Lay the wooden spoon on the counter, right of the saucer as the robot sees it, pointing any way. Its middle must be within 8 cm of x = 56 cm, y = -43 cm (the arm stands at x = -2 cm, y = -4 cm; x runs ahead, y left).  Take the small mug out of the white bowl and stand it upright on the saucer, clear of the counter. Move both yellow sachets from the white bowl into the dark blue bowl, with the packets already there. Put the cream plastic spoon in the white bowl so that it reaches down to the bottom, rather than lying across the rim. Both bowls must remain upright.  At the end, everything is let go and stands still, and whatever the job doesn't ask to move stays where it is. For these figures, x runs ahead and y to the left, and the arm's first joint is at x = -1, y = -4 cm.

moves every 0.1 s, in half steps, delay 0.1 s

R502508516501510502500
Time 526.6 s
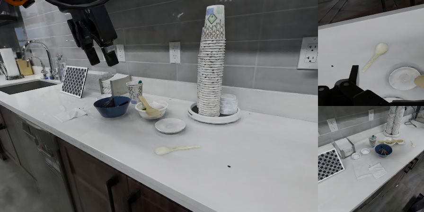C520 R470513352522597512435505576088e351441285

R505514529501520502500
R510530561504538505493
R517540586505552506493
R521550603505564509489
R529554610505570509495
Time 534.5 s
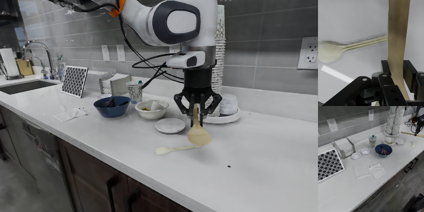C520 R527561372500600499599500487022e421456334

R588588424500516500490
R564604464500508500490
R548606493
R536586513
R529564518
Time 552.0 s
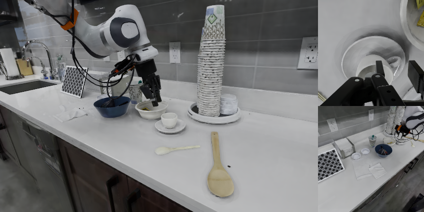C520 R494559425522598500536492593035e406450343

R468524636488550540506
R475522625489546534500
R486516601490540526500
R489510583491534520500
R496504552493524513500
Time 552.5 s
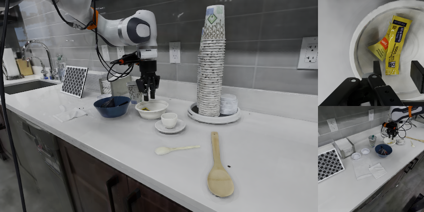C520 R485562447497600493559507581041e415467359

R500498528493516508500
R502494512494510502500
R500490503493508501500
R496490498493508501500
R495490497494508499500
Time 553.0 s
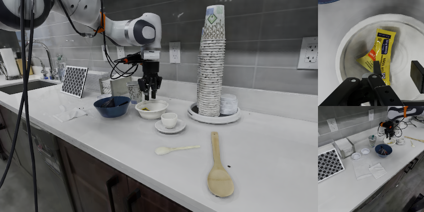C520 R486564452492599493563511577041e418476364

R496494498494506499500
R496496498
hold
R503502495
R506502495
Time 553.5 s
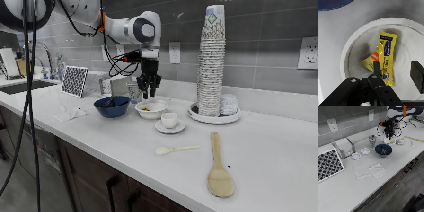C520 R484562453491599491565513575041e418477365

R503502495
R503500498
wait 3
R499526493502494499500
R500554487502490499500
R498578484502490499500
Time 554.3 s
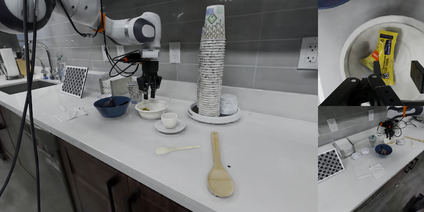C520 R485563452491599490565513575041e418477365

R498594484502490499500
R499584486502492499500
R498568488502494499500
R501540492503496498500
R502518496503496498500
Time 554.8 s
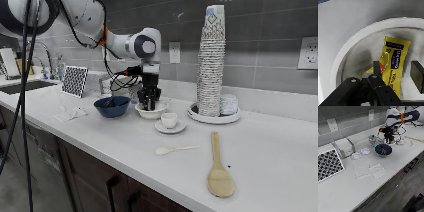C520 R484578450491599489563515576041e419480366

R503504498505496496487
R503500498505496496487
R503500498503496498485
R501502494503496498494
R501500494502496499491
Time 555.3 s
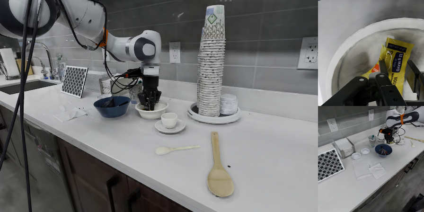C520 R484580450492599490563513576026e419480366

R499500493502496499495
R497500493500498500492
R498500494
R498498497500500500493
R499498498500500500495
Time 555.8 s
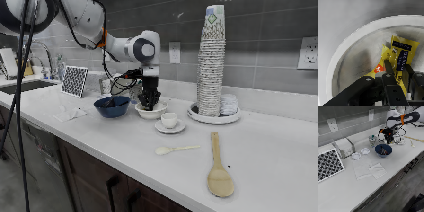C520 R484580449493599490562512578016e418479365

R500500500500500500485
R500500503500500500485
R500500503500500500485
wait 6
R502476506
R505452506
R505420506503484500490
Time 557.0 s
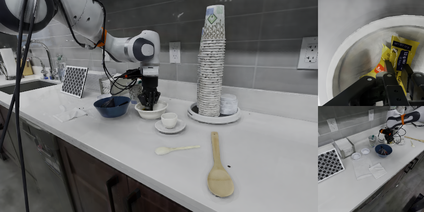C520 R484580449493599490562512578014e418478365

R501398502501468502490
R490392497502450503490
R481394495502440503490
R461416493502434503490
R443436489502432503490
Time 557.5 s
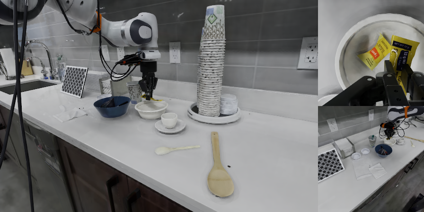C520 R484562452496600493540508591014e416472362

R416462485502430503490
R398480484503430500490
R388490485504430499490
R383496481504430499490
R383496478504430499490
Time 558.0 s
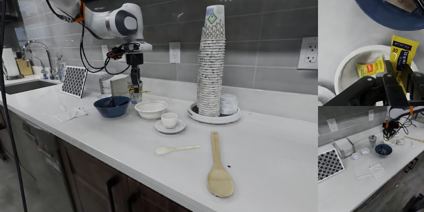C520 R468555454498600495496505600014e409461357

R384496477506430498490
R397504477506432498490
R408512478507432497490
R431540478506450498490
R449564482503468498490
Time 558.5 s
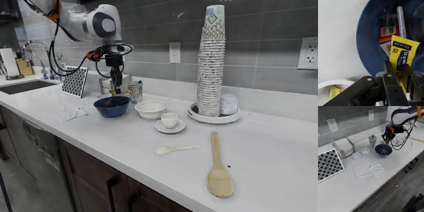C520 R447555454499600499453501588014e401452351

R473578483502484499490
R491582489502494499490
R502572496
R510564503
R514544504
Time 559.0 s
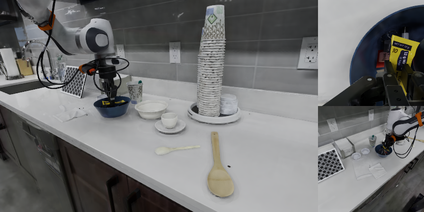C520 R441568451500600499444500583014e400451350

R515526506
R515512506502502499517
R513506507502502499517
R512504506502502499517
R511504504500502500508
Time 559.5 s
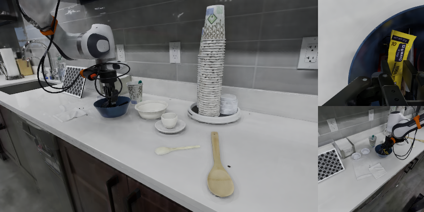C520 R441572451499600500444500583022e401453351

R507504505
R502504506
R499502508
R499502508
R499500506
